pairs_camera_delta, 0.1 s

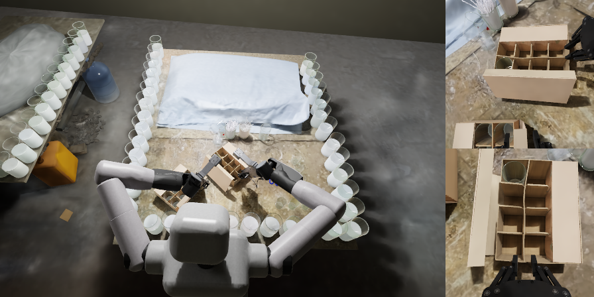R 104 137 1347, -35 16 92, 72 -59 38, 21. L -100 160 1257, 11 5 99, 76 64 -12, 39. Camera 1320, 2 -52 -85

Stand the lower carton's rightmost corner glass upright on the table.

R: position x=+0 y=+0 z=+0 rotation rx=+0.1 ry=+0.0 rz=+0.0 grip=+1 | L: position x=-3 y=-2 z=-29 rotation rx=-0.1 ry=+0.0 rz=+0.0 grip=+32
